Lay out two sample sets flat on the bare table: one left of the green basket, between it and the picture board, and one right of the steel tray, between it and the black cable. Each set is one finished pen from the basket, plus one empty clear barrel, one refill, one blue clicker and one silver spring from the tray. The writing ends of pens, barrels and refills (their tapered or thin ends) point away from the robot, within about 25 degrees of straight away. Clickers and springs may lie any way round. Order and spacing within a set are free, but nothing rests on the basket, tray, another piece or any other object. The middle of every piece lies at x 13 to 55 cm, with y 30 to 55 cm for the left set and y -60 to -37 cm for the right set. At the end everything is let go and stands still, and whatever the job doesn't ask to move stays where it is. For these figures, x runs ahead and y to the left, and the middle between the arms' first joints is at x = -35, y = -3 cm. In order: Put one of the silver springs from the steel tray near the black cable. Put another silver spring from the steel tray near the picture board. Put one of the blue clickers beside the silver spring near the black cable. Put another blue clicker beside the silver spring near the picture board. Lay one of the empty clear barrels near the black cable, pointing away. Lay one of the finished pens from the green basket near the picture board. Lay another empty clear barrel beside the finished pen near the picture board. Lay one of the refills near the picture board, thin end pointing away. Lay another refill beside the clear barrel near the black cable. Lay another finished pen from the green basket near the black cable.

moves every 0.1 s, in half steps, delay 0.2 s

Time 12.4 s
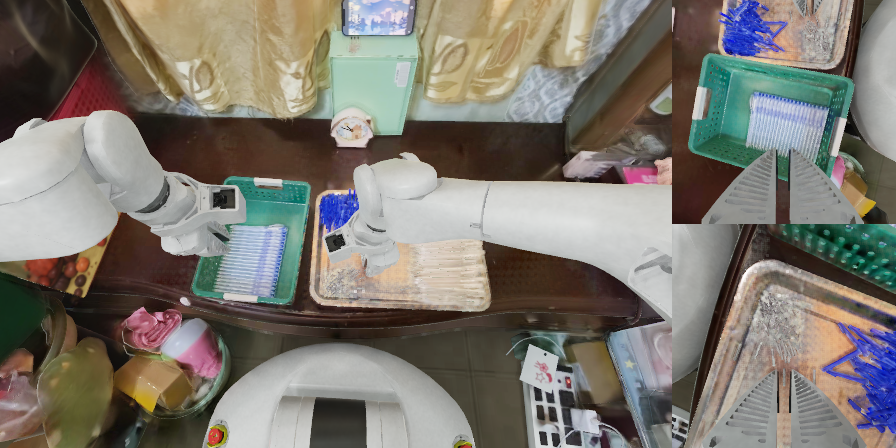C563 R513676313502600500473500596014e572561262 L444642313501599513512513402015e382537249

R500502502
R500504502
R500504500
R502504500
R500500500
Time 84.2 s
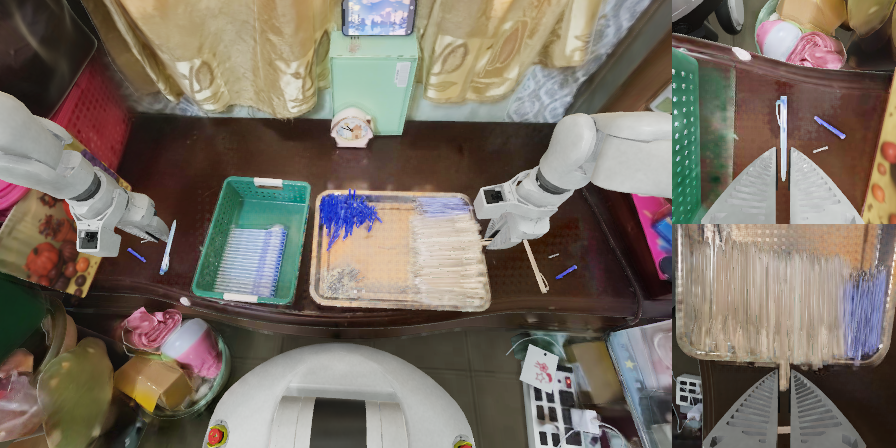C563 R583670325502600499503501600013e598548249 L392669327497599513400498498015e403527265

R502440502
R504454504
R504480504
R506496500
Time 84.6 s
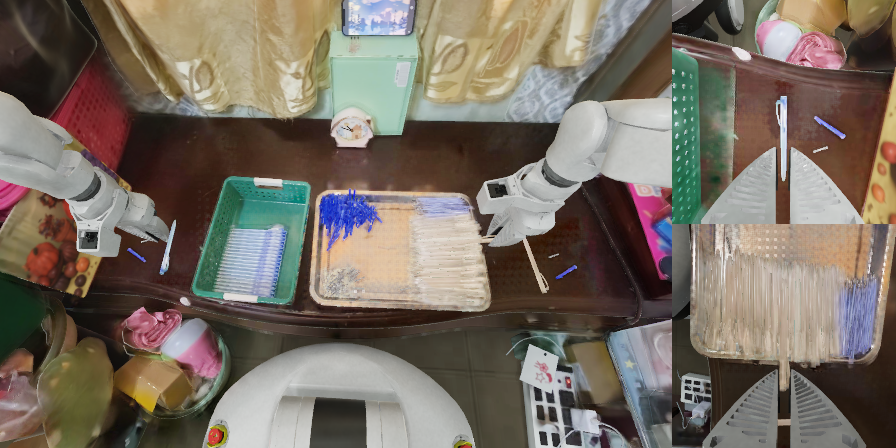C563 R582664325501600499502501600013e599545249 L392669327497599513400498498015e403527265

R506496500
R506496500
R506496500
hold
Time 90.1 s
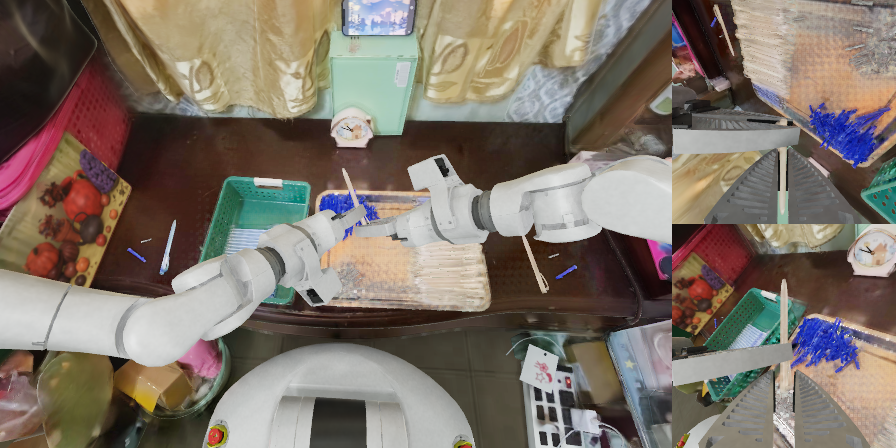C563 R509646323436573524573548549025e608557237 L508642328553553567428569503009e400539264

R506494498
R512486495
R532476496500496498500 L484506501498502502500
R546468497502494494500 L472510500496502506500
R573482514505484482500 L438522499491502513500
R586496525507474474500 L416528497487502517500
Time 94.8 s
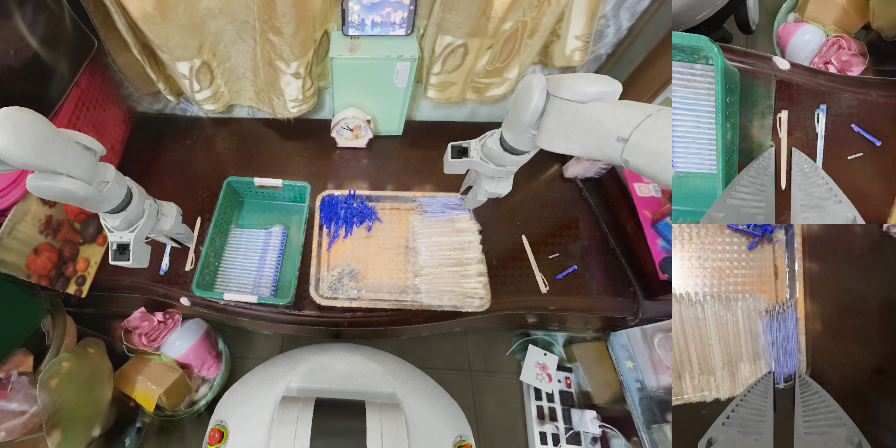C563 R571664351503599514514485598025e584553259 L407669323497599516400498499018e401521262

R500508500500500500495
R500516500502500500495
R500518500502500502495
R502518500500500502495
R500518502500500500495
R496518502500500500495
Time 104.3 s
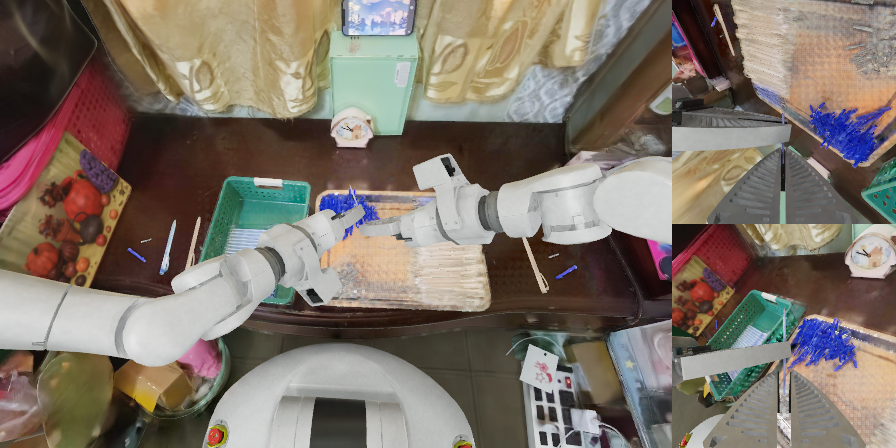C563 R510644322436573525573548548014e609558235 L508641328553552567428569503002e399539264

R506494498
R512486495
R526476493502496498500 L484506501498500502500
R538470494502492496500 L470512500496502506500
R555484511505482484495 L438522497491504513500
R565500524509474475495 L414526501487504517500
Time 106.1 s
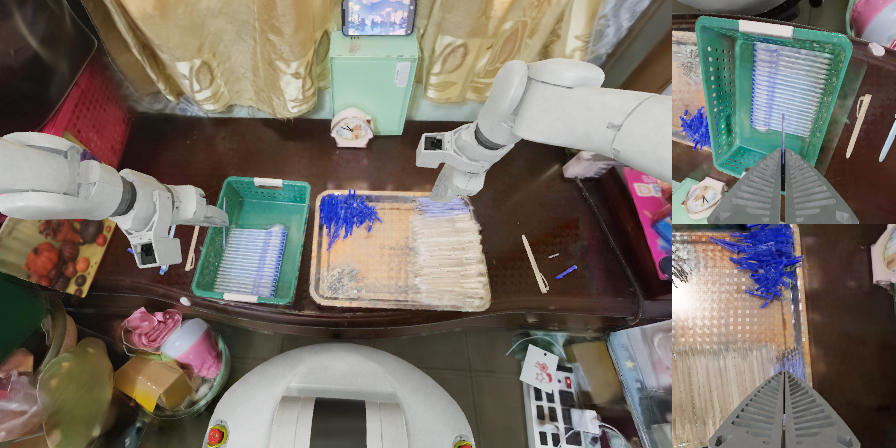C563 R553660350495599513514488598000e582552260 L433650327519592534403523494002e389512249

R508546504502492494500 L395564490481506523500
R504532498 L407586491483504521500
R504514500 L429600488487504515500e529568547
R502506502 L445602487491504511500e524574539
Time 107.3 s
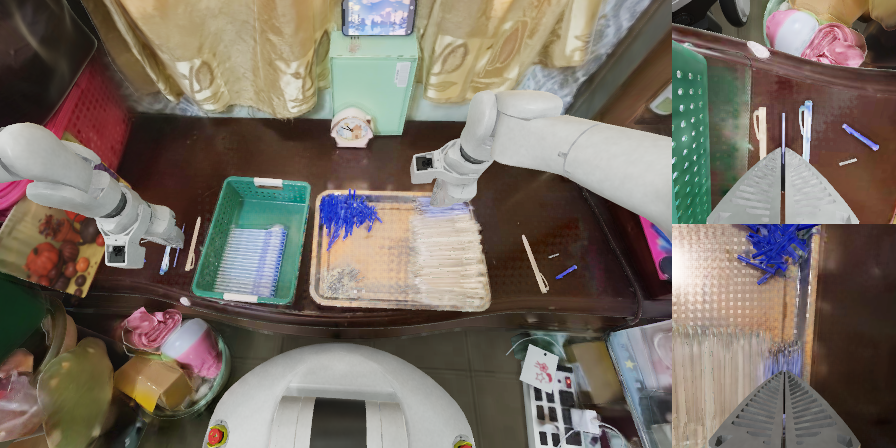C563 R555671353501599515504485599000e576558261 L400677326498599517400498498002e403528265

L498502498498500500507
L500502496
L500502496
L500502496
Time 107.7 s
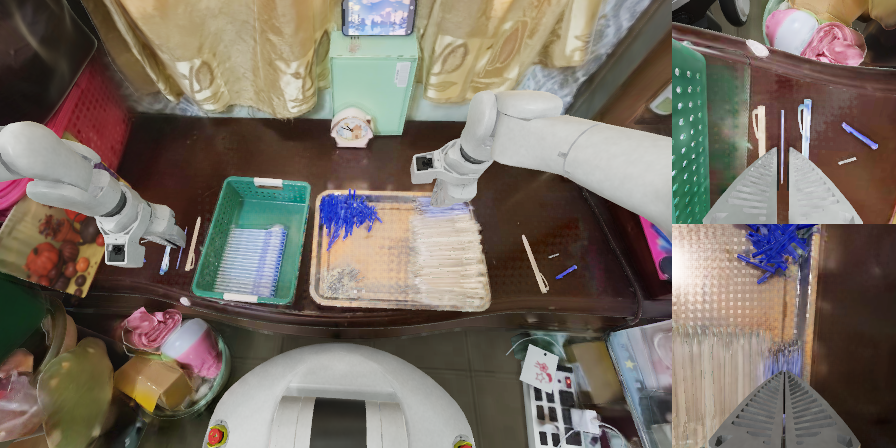C563 R555671353501599515504485599000e576558261 L399677327498599517400498498012e403528265

L500486498
L500470500
L498460502
L498460500
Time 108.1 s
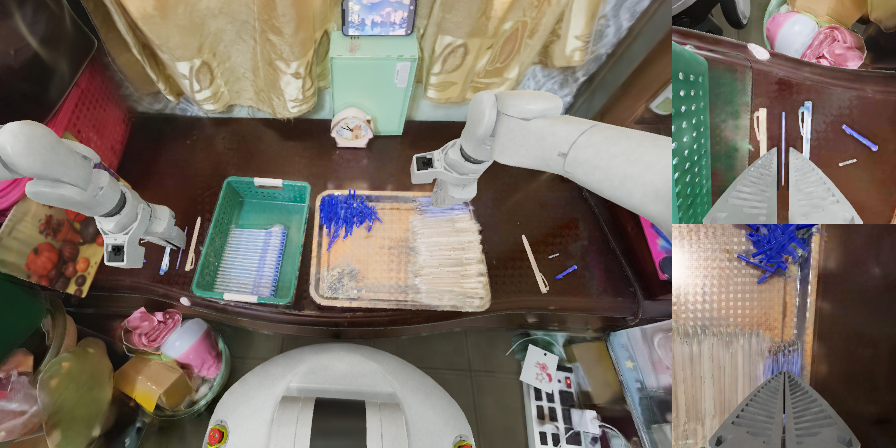C563 R555671353501599515504485599000e576558261 L400675326498599516400498498012e403527265

L498474502
L498488502
Le492500494
hold
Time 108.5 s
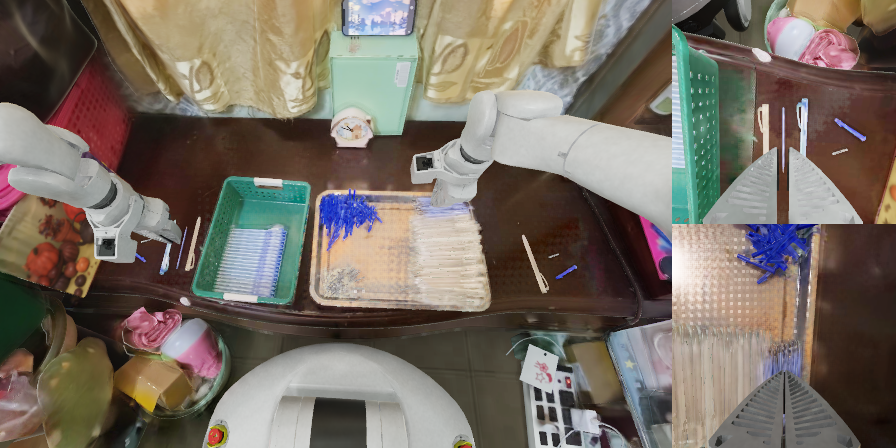C563 R555671353501599515504485599000e576558261 L400670326498599516400498499012e402523263

L496502496
L496502498
hold
hold
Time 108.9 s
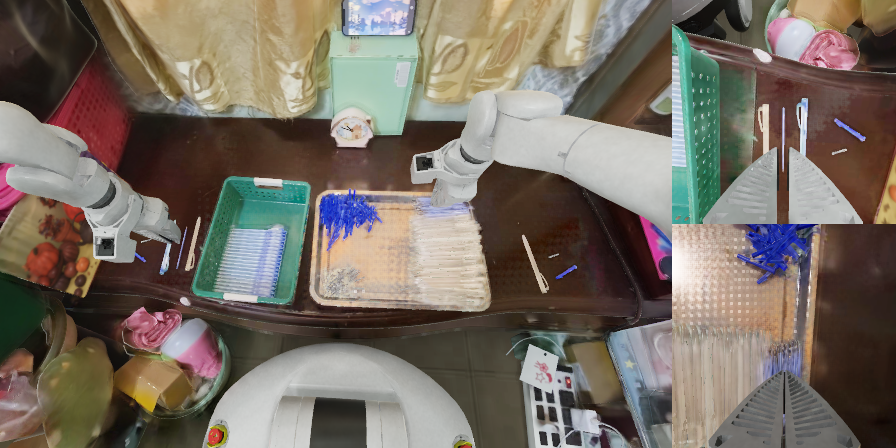C563 R555671353501599515504485599000e576559261 L400669326498599516400498498012e401523263

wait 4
R498506500
R496510500500496498500
R494510500
R494508500500496500500
R498510500
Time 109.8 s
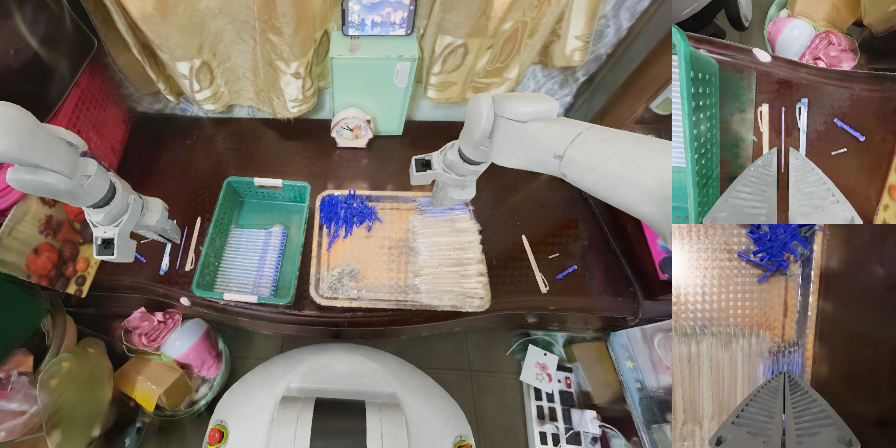C563 R555672353502599515502485599000e575559261 L399669326498599516400498498012e401523263

R498510500
R498508500
R498506500
R498506502
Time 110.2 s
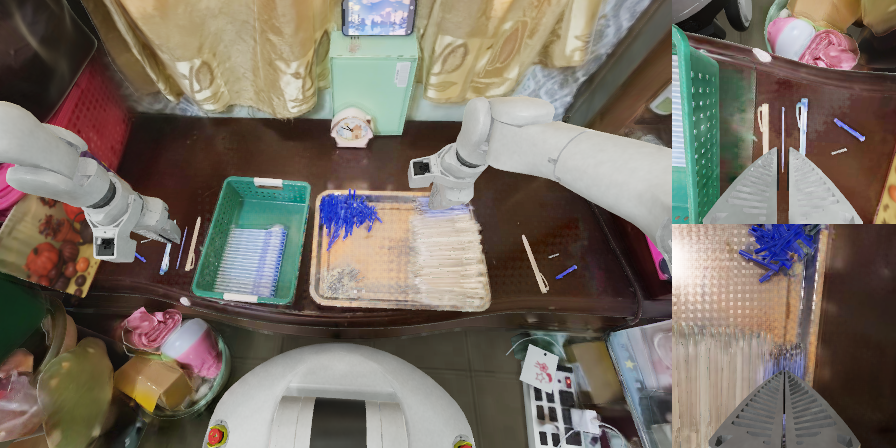C563 R555674353501599515501485599000e574561261 L399669326498599516400498498012e401523263

R498506502
R498506502
R498502502
hold
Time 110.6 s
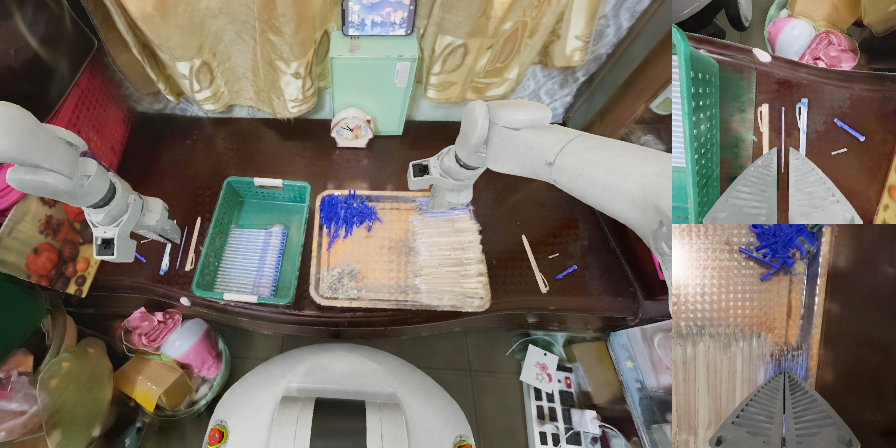C563 R555675352501599515501485599000e574562261 L399669326498599516400498498012e401523263

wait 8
R496500502
R494502502
R488502503
R482502501
R476502501
R468502500
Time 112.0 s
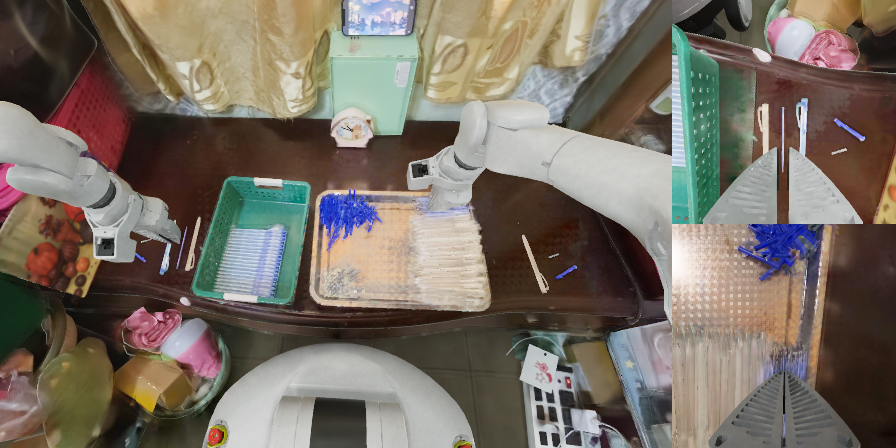C563 R555675352502599515501485599000e573562261 L399669326498599516400498498012e401523263

R464502500
R460502500
R500500500500500500500
R500500500
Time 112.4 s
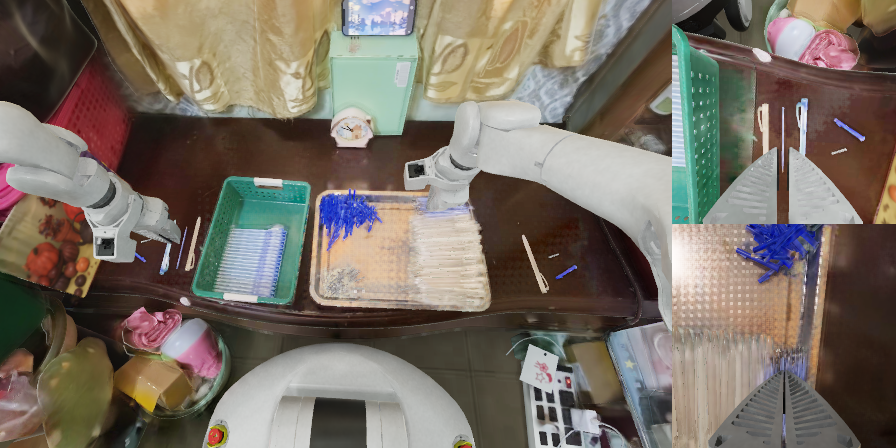C563 R554675353504599515501485599000e572562261 L399669326498599516400498498012e401523263

R498498500
R498496498
R500494498
R500496498
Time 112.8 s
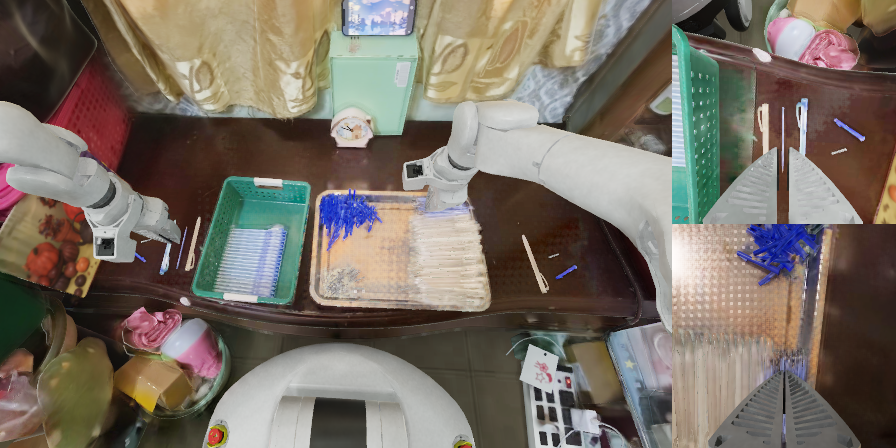C563 R553675352504599515501485599000e572562262 L399669326498599516400498498012e401523263

R500496500
R500492500500500504500
R500490500500500506500
R494484502500500504516
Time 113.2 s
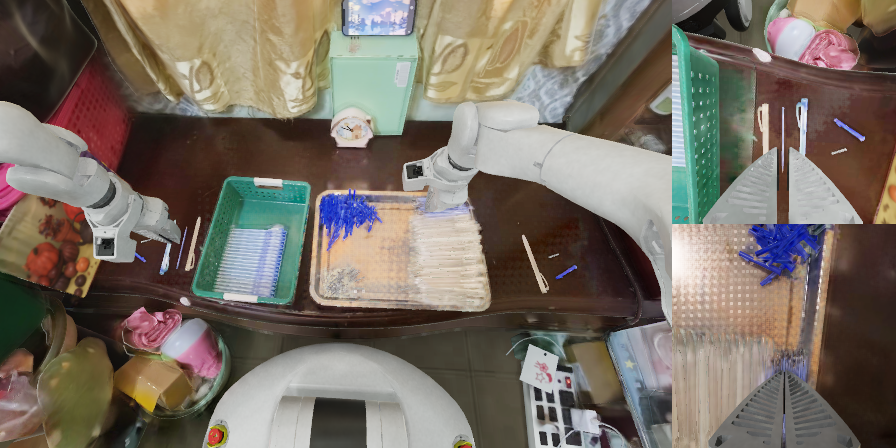C563 R553675352503599515500485599000e573561261 L399669326498599516400498498012e401523263

R488476505500500502516
R478478501500500502511
R472484504
R472488504
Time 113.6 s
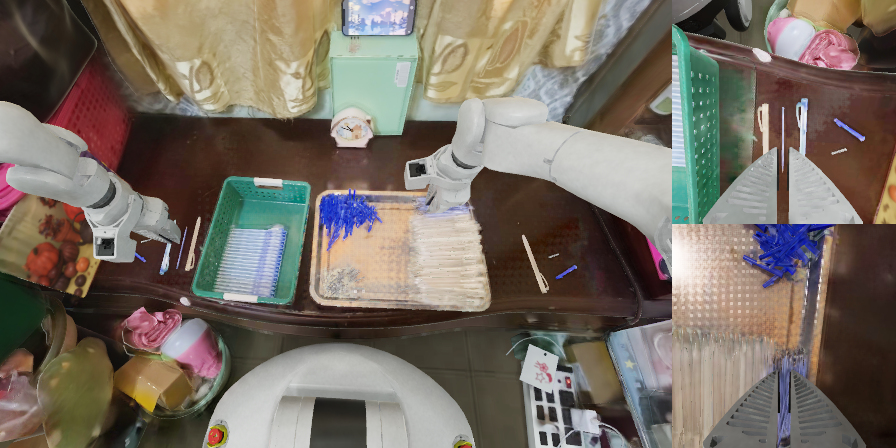C563 R553673352502599514500486599014e574560261 L399669326498599516400498498012e401523263

R474488505
R476488505
R480490507
R480490507
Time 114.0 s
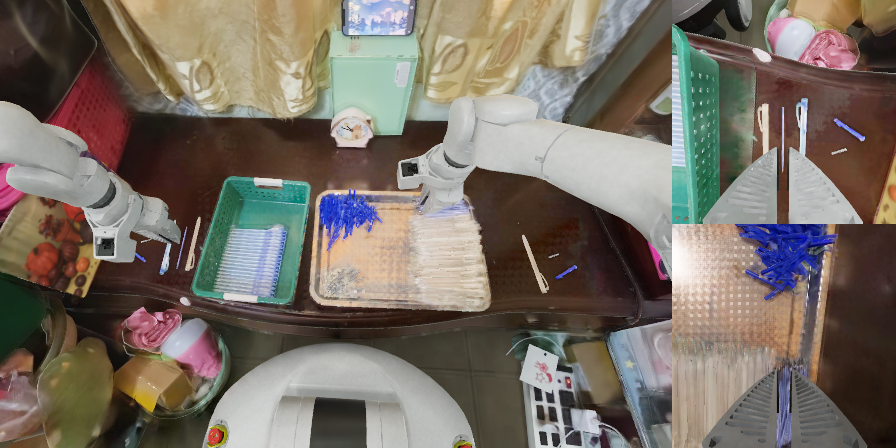C563 R549672351502599514500486599016e573559262 L399669326498599516400498498012e401523263

R482490505
R484490503
R484490505
R488490507
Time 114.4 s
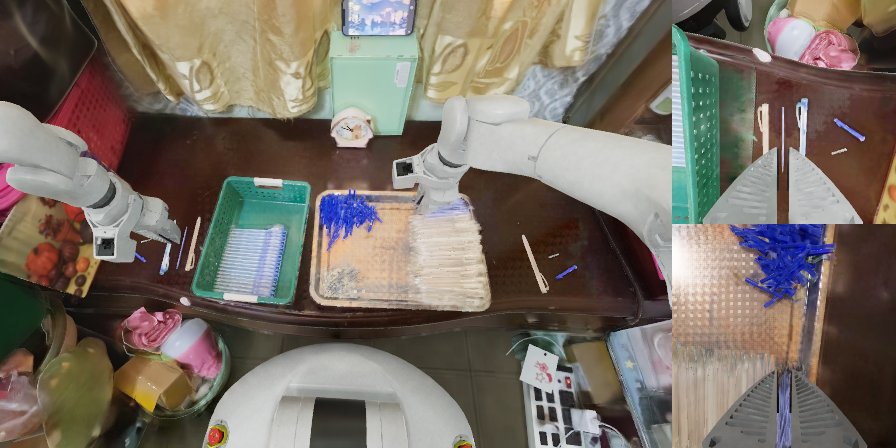C563 R546672351502599514500486599016e572559262 L399669326498599516400498498012e401523263

R492492506
R494492506
R494492506
R496492504
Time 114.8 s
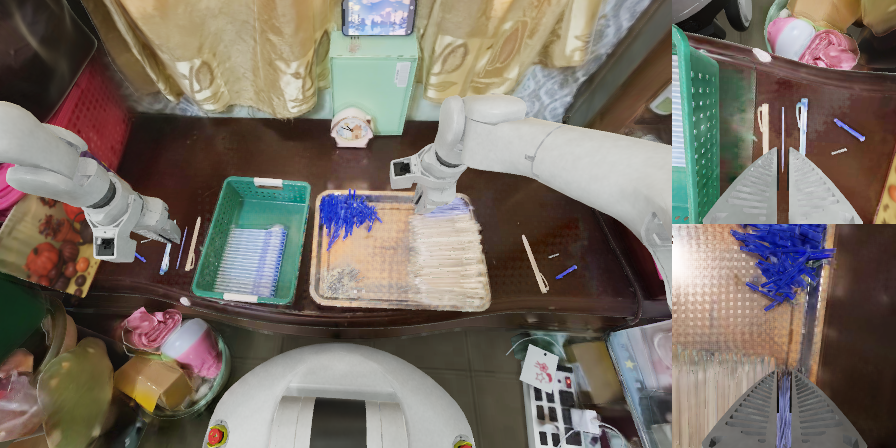C563 R545672351502599514499486599016e571559263 L399669326498599516400498498012e401523263

R498496502
hold
hold
hold
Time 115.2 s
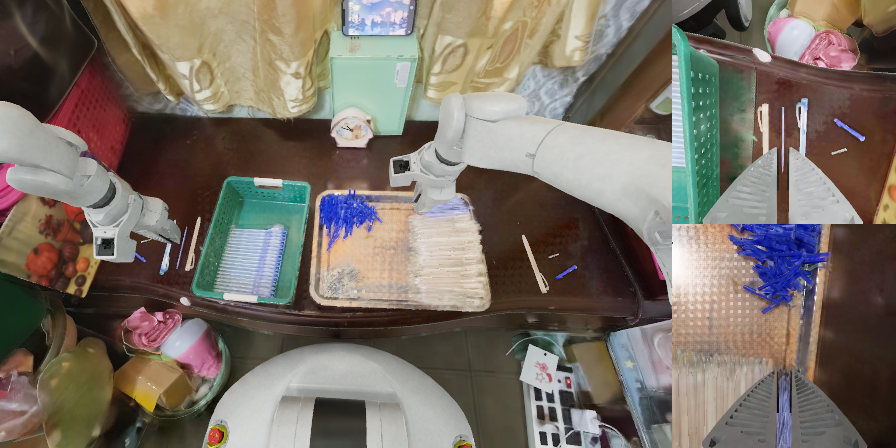C563 R545671352501599515500485599016e572558262 L399669326498599516400498498012e401523263

R504500500502500502500
R508500502502500504500
R518500501506502508495
R520502503511502509495
R520500499506502506495
R520500499504500504495
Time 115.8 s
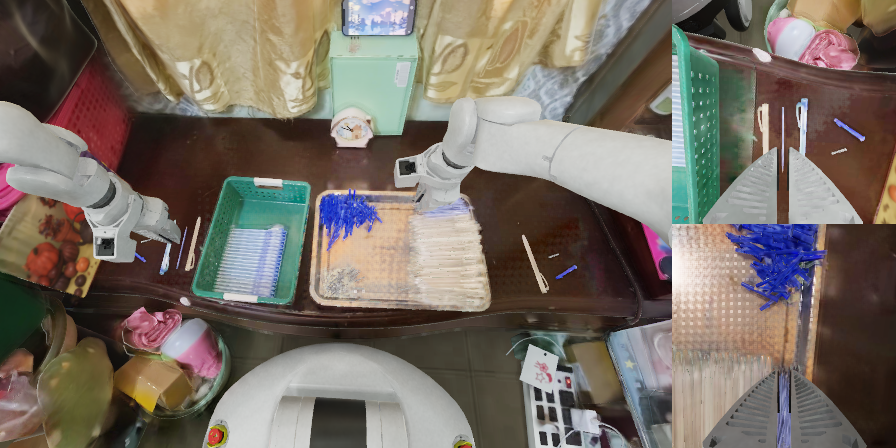C563 R546671352498598518501482598012e576557261 L399669326498599516400498498012e401523263

R516502501506500506495
R514504499506500506500
R514504497
R512502497502500502500
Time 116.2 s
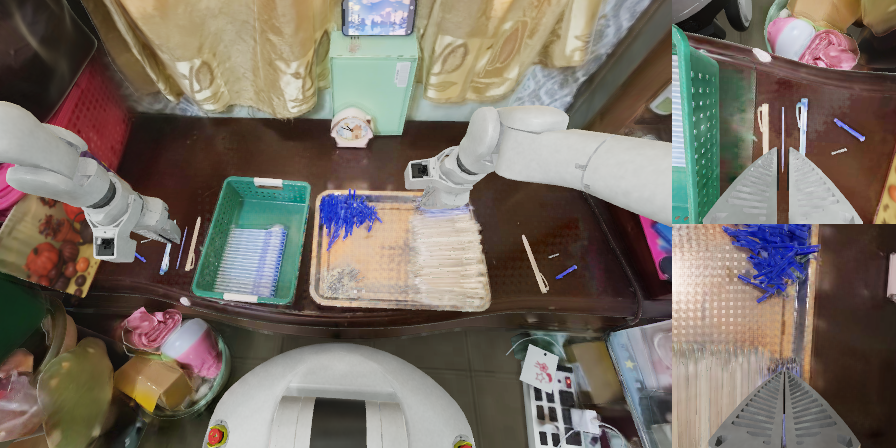C563 R549671353494597523503478597000e582556259 L399669326498599516400498498012e401523263

R512502497504500504500
R512504497504500504500
R510504497
R504502496
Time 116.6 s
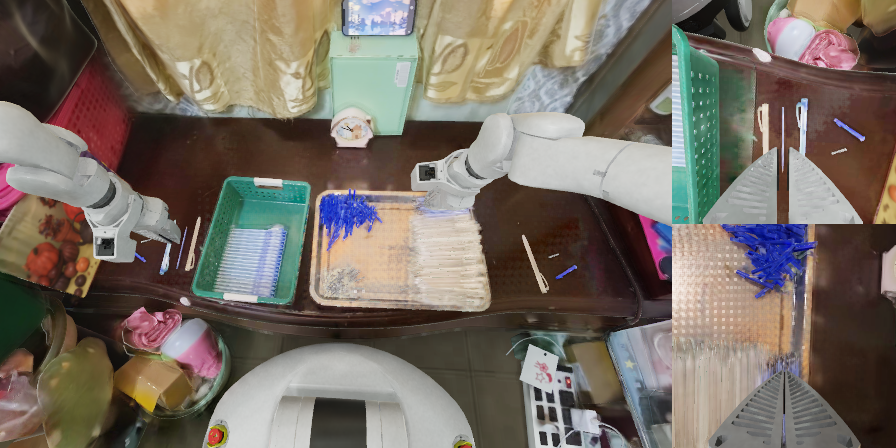C563 R551671353492596526504475597000e586556257 L399669326498599516400498498012e401523263

R500504496
hold
R502502498
R502504498
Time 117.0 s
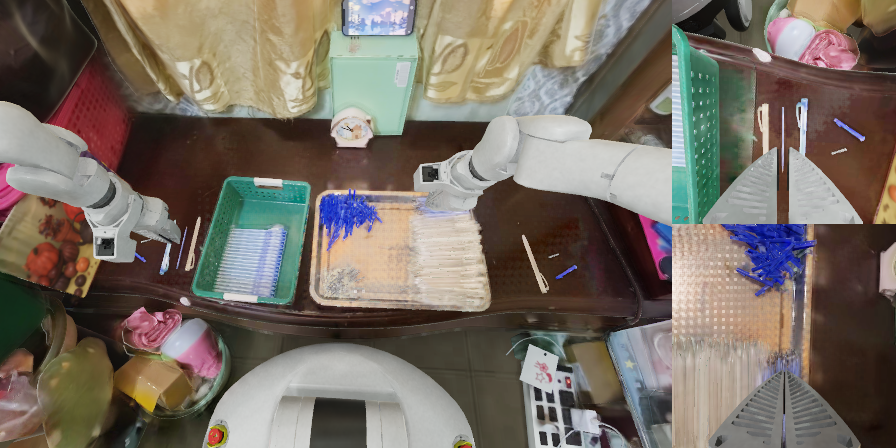C563 R552671353491596526505474596000e588556256 L399669326498599516400498498012e401523263

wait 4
R502506500
R500508500
R500512496
R500514496
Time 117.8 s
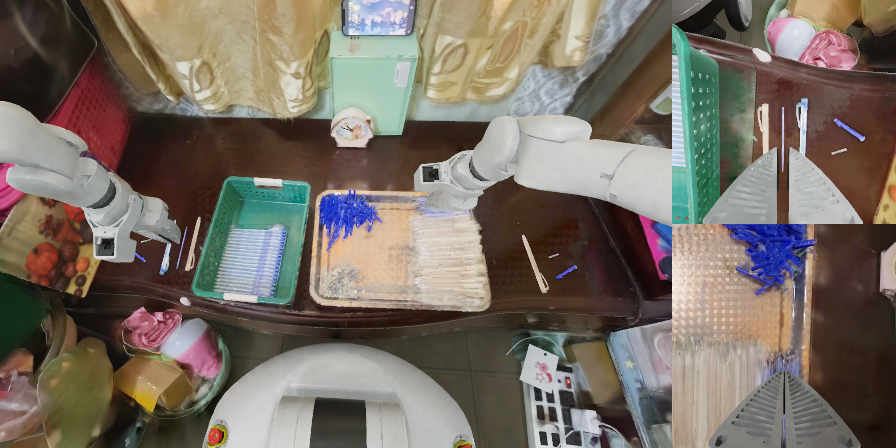C563 R552672353491596526505474596000e588556256 L399669326498599516400498498012e401523263

R500512498
R500512498
R500510498
R500510498
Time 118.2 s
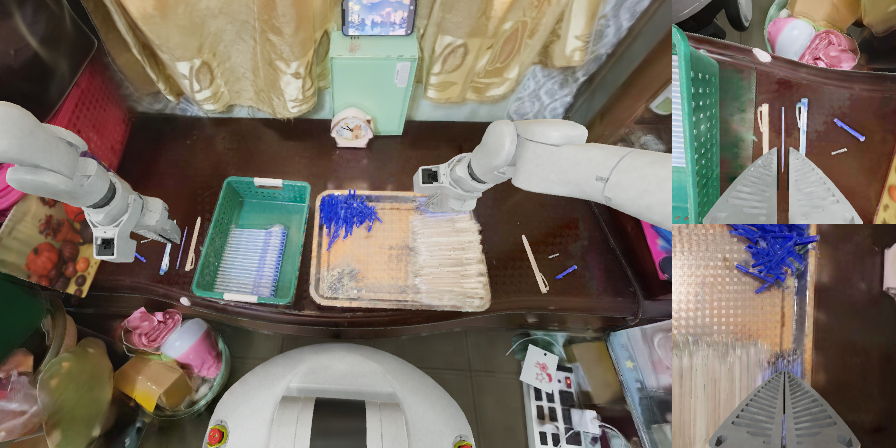C563 R552673353491596526505474596000e587557256 L399669326498599516400498498012e401523263

R500508498
R500506498
R500504498
hold
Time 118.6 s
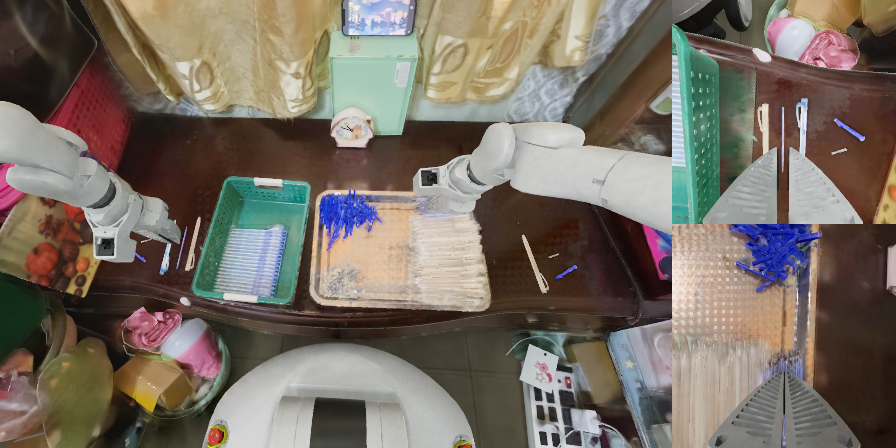C563 R553674353491596526505474596000e587558256 L399669326498599516400498498012e401523263

hold
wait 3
R498502500500498500500
hold
hold
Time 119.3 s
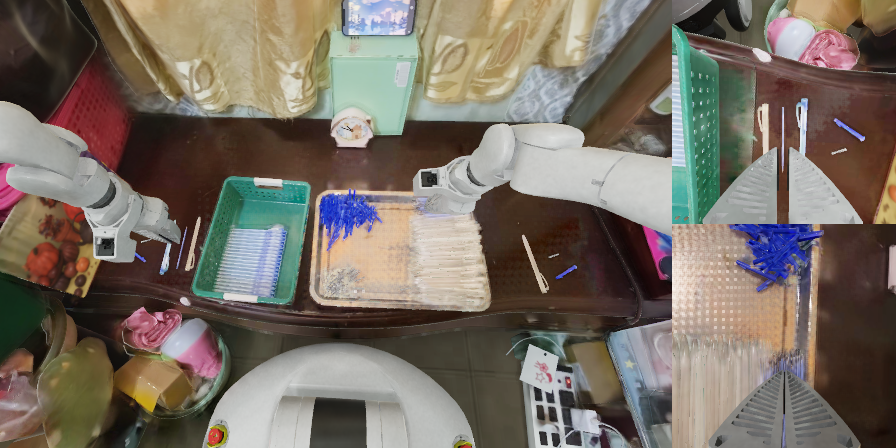C563 R553675353491596526504474596000e587558256 L399669326498599516400498498012e401523263

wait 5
R498502498
R496502498
R492502498
R488502499
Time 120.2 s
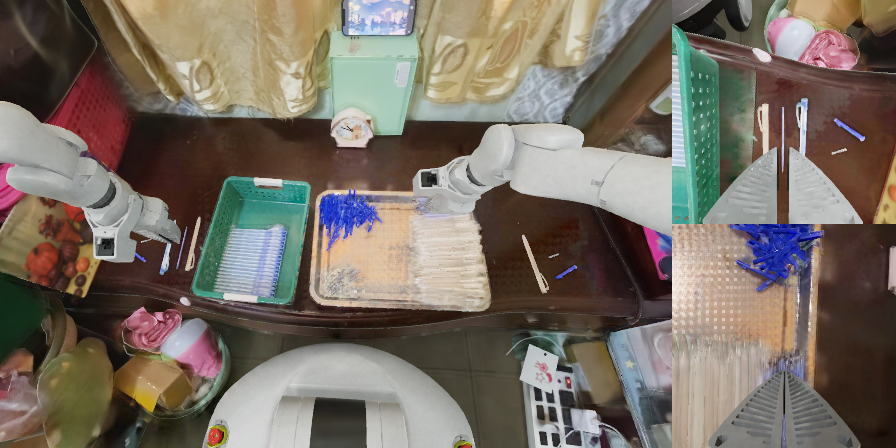C563 R552675353491596526504474596000e587558256 L399669326498599516400498498012e401523263

R488502499
R486502497
R488500497
R486500497
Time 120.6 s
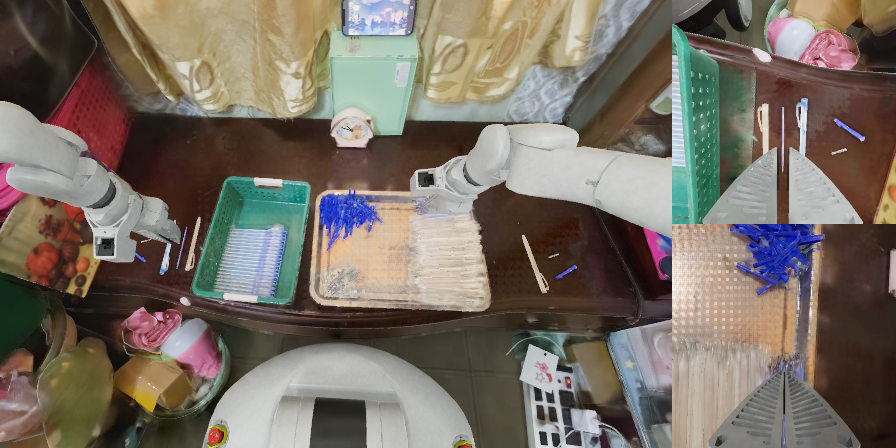C563 R551675353492596526503474596000e586558256 L399669326498599516400498498012e401523263

R482500497
R482500497
R500500500500500500500
hold
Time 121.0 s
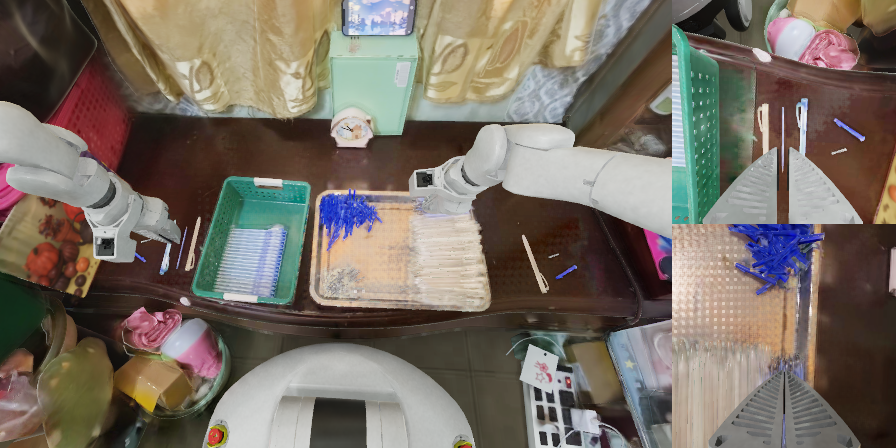C563 R551675353492596527504474596000e586558256 L399669326498599516400498498012e401523263

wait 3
R496498500
R494496500
R492494500
R490492499
R490494501
R494496502
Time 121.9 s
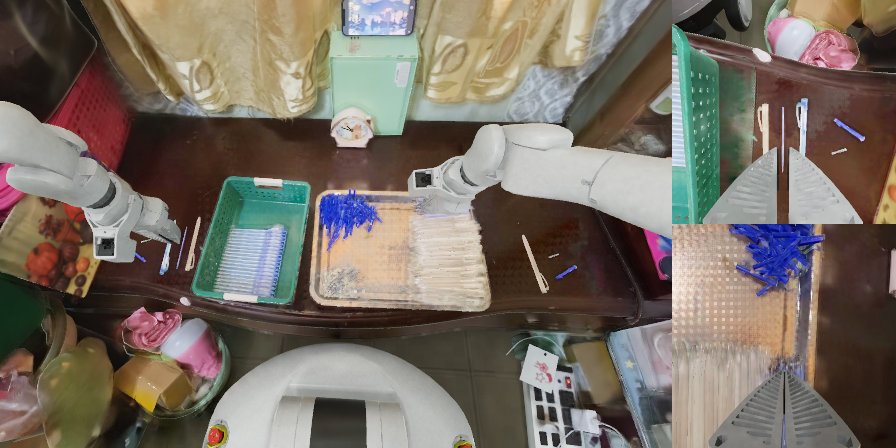C563 R550675353492596526503474596000e585558257 L399669326498599516400498498012e401523263

R494498502
R496500502
R496502502
R496506502
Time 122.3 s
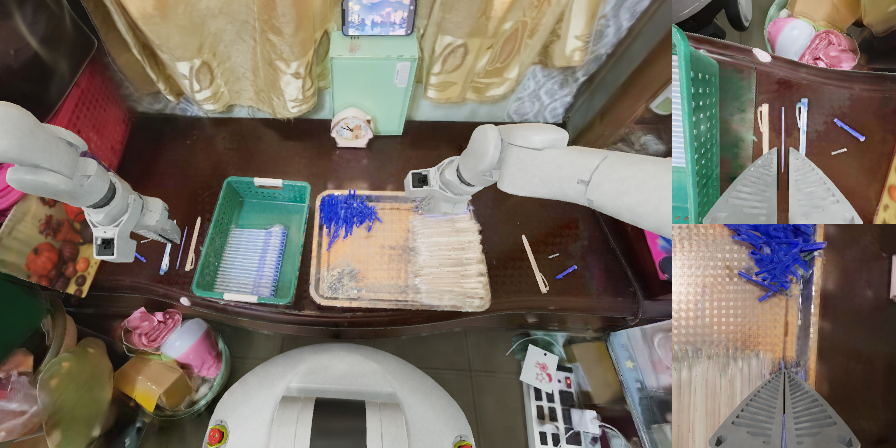C563 R549675352492596526503474596000e585558257 L399669326498599516400498498012e401523263

R498504502
hold
hold
hold
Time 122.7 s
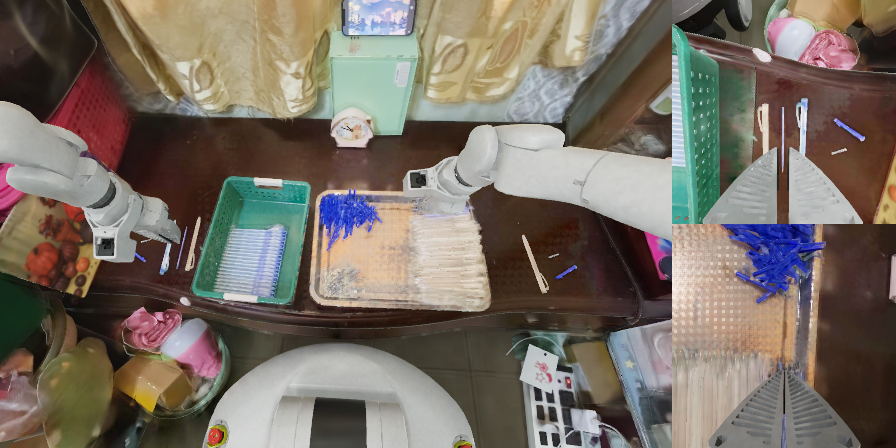C563 R548675353492596527503473596000e584558257 L399669326498599516400498498012e401523263

R498500498
R500500500
hold
hold
R500498498
R500496498
R500494498
R500496498
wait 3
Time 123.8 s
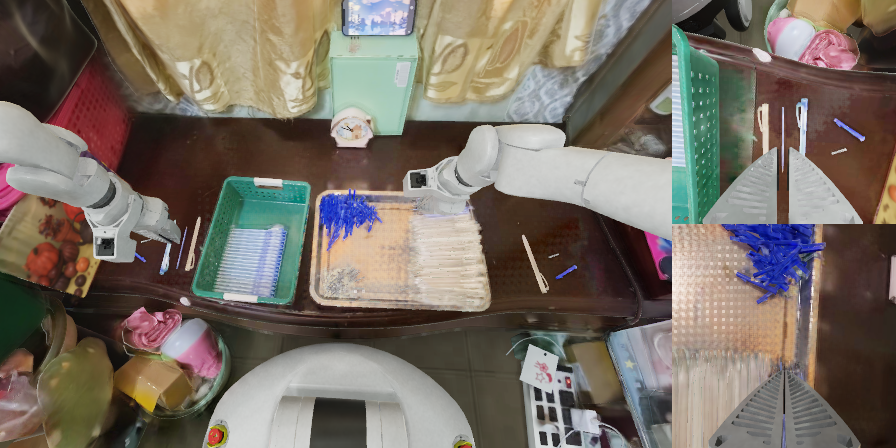C563 R548675353492596527503473596000e585558257 L399669326498599516400498498012e401523263

hold
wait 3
R502494502
R502490502
R498486502496500494516
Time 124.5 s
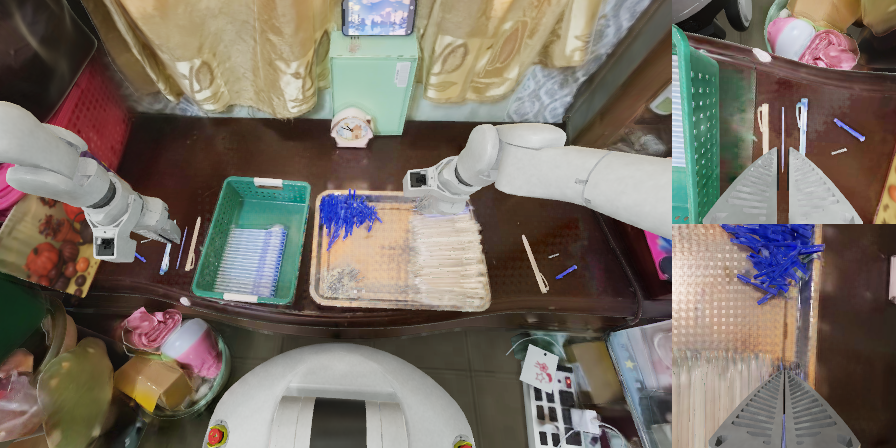C563 R548675353492596526504474596000e585558257 L399669326498599516400498498012e401523263

R494484502489500489516
R488486505489500491511
R486490505494500494500
R488496501494502494500
